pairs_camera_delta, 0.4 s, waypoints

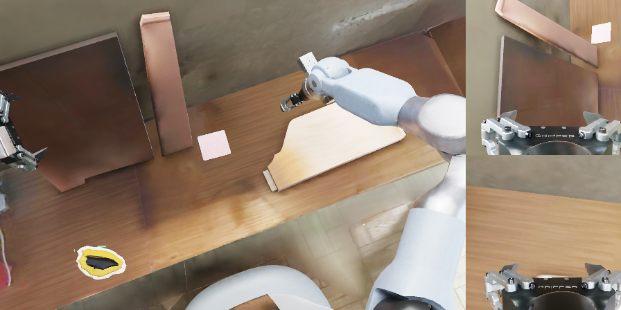R 207 -172 1211, -13 10 99, 88 -45 16, 102. L -385 -62 706, 2 -31 95, 28 91 29, 103. Camera 1183, 0 -32 -95

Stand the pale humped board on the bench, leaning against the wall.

R: position x=+73 y=-10 z=+41 rotation rx=-4.1 ry=+4.2 rz=+4.6 grip=+1 | L: position x=+0 y=+0 z=+0 rotation rx=-0.1 ry=-0.2 rz=-0.2 grip=+1
